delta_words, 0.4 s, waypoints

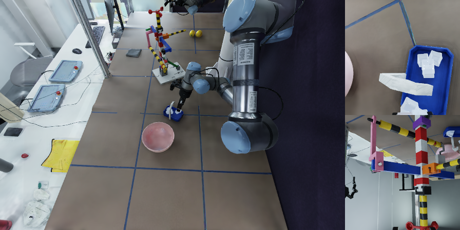R -37 537 1339, -50 22 -84, 86 -1 -51, 44. L 33 911 700, -26 94 -22, 29 29 91, 40. Camera 1016, -1 82 58, 100 2 0

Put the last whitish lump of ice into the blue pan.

R right 0 tipaway 0 open 1 L down 7 away 3 cw 1 close 40
